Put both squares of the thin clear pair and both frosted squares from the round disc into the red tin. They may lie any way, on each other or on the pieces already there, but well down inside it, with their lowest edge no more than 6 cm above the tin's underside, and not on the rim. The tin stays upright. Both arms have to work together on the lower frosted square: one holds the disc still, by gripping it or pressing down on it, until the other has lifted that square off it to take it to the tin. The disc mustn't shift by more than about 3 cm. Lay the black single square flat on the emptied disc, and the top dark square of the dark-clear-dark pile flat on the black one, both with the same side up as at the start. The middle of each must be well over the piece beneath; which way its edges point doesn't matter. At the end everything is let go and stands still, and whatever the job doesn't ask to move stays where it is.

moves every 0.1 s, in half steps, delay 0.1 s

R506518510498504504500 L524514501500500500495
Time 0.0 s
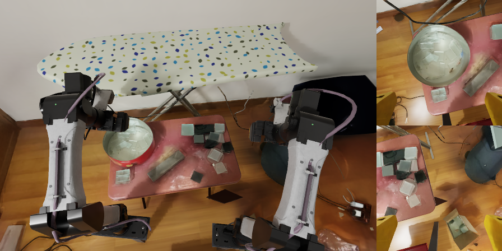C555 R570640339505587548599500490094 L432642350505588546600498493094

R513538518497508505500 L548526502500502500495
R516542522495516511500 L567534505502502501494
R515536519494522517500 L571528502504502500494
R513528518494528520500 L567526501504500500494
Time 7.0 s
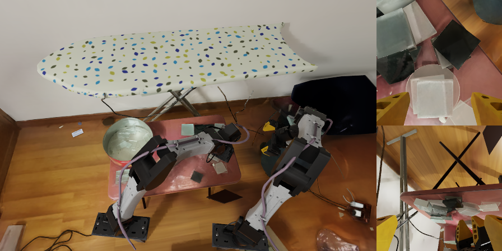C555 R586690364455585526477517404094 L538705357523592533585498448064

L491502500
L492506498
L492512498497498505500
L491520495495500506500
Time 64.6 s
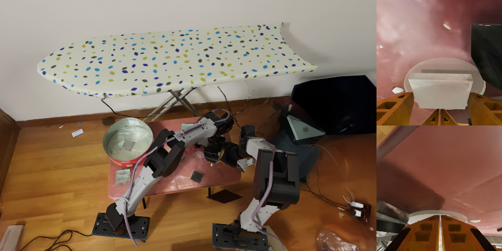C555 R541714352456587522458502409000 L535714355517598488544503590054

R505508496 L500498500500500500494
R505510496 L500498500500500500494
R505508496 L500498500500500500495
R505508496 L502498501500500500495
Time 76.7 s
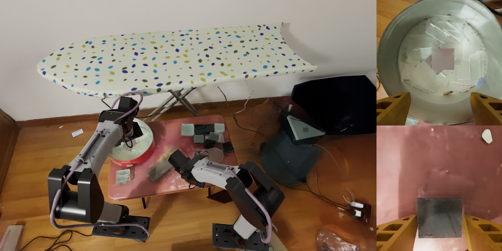C555 R511715330514594530592499460048 L436681360479592534586501551062

R495474504507500508500
R490450511515500514500
R486428515520500522500
R502418535521500520500
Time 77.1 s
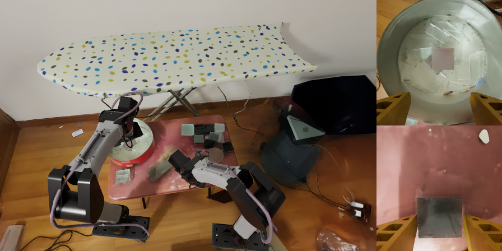C555 R511714330514594531592499460048 L436681360479592534586501551062

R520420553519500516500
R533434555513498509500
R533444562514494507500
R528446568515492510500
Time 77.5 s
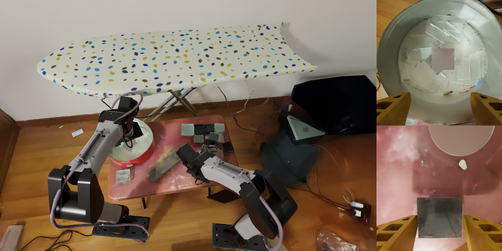C555 R518709334514593534590503457048 L436681360479592534586501551062

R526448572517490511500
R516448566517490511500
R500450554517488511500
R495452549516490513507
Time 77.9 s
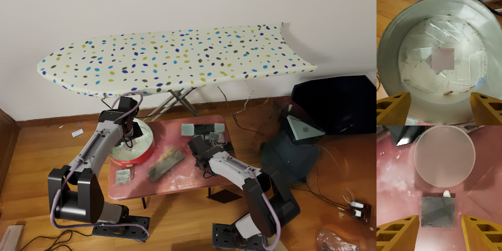C555 R526708341515592535590501457045 L436681360479592534586501551062

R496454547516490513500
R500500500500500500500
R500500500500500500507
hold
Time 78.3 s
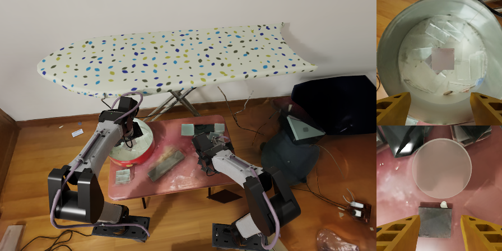C555 R528708343516592536591500458043 L436681360479592534586501551062

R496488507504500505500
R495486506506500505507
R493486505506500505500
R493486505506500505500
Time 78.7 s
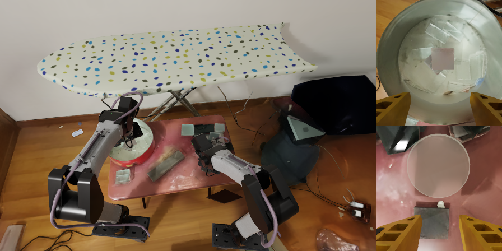C555 R529709343517592534591499458039 L436681360479592534586501551062

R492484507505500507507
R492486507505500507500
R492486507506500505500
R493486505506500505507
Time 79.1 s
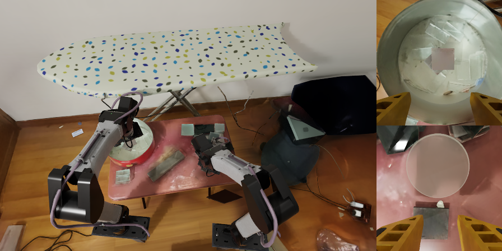C555 R529709343517592535591499458036 L436681360479592534586501551062

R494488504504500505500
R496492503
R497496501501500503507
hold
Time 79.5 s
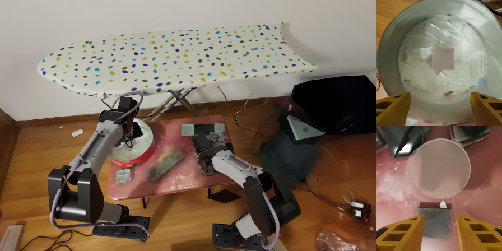C555 R528708343516592537591501458033 L436681360479592534586501551062

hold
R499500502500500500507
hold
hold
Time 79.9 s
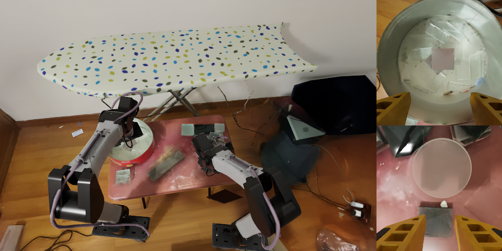C555 R528707343515592537591502458030 L436681360479592534586501551062

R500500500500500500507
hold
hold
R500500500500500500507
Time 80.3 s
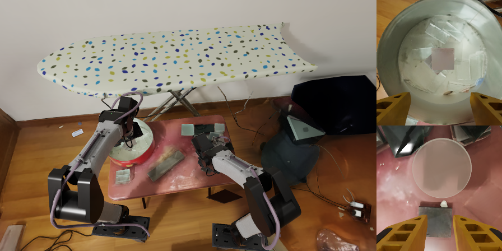C555 R528707343515592537591502458027 L436681360479592534586501551062

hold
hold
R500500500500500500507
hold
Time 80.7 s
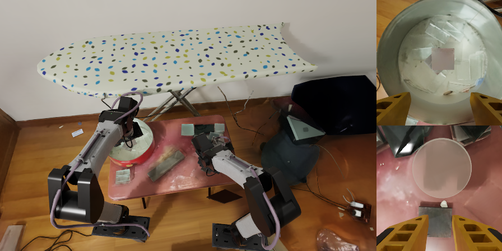C555 R528707343515592537591502458024 L436681360479592534586501551062

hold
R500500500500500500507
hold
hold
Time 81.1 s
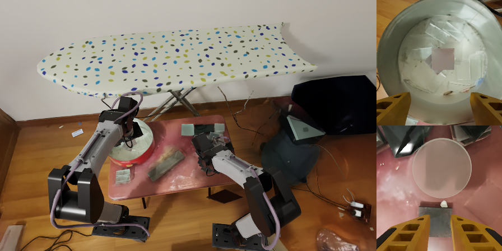C555 R528707343515592537591502458021 L436681360479592534586501551062

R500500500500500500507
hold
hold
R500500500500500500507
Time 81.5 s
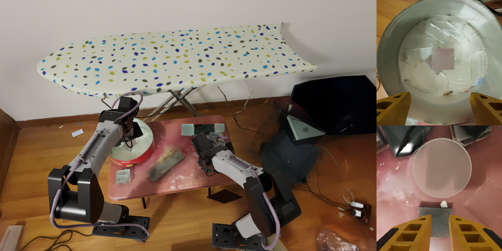C555 R528707343515592537591502458018 L436681360479592534586501551062

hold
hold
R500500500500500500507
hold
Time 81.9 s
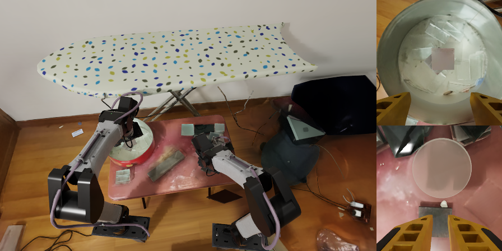C555 R528707343515592537591502458015 L436681360479592534586501551062

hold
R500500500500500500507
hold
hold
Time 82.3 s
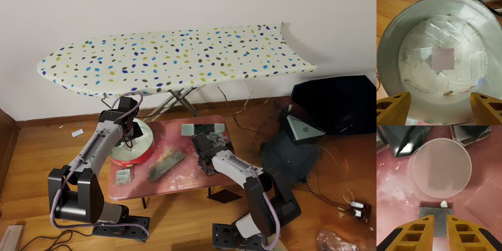C555 R528707343515592537591502458011 L436681360479592534586501551062

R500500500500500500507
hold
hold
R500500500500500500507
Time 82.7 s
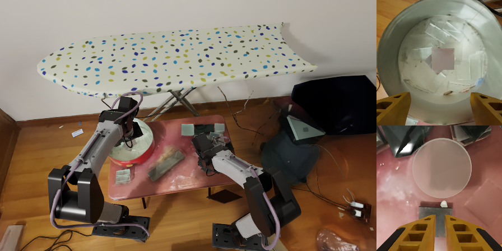C555 R528707343515592537591502458009 L436681360479592534586501551062

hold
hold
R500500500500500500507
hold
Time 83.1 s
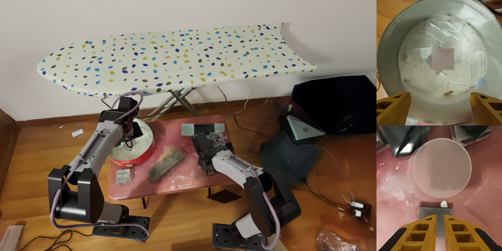C555 R528707343515592537591502458006 L436681360479592534586501551062

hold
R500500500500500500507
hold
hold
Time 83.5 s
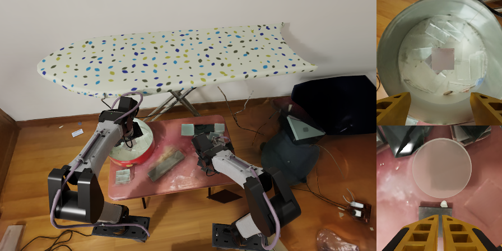C555 R528707343515592537591502458002 L436681360479592534586501551062

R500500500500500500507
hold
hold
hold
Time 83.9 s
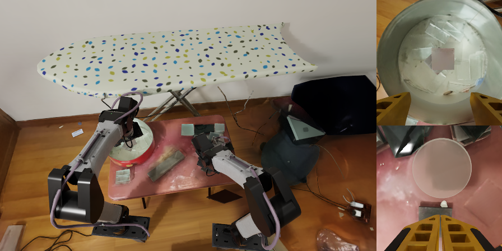C555 R528707343515592537591502458000 L436681360479592534586501551062

R491498500501500503540
R483498498503502504540
R480496499504504505540
R480496499504502505524
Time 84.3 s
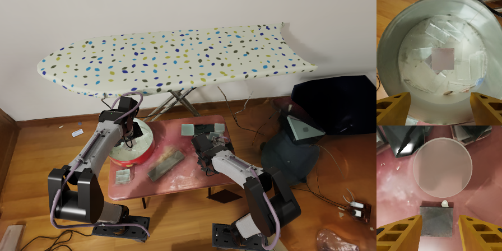C555 R527707343515592537590503457044 L436681360479592534586501551062

R482496500504502505512
R482496500505502503500
R479496496505502503500
R481496497505504503500
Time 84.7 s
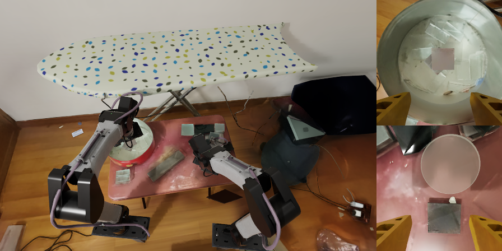C555 R524707343513591539590506456062 L436681360479592534586501551062

R489496499
R497496501
hold
hold
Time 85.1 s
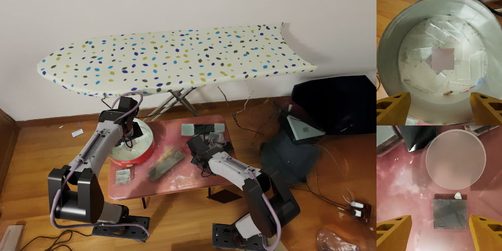C555 R523707343512591539589508455062 L436681360479592534586501551062

hold
hold
hold
hold
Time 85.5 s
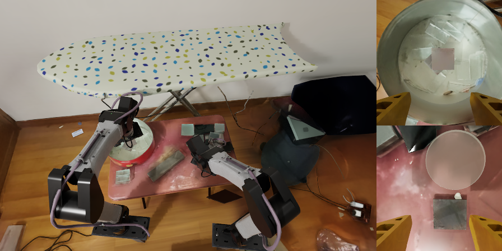C555 R523707343512591540589508454062 L436681360479592534586501551062

hold
hold
R502512496496500500500
R504526493492500498500
